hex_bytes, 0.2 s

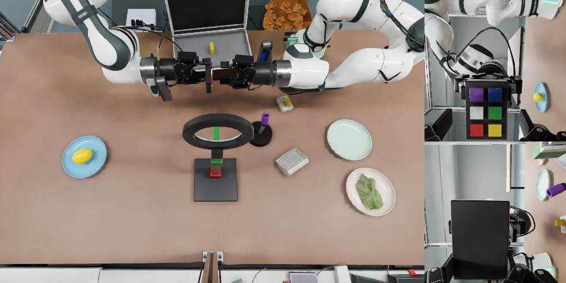R -18 589 468, 100 -1 1, 1 100 0, 67. L 17 592 449, -100 1 1, 1 100 1, 88. Camera 943, -1 94 33, 100 1 0

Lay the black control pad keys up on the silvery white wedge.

804801802800800800B347FF80084980080080000E
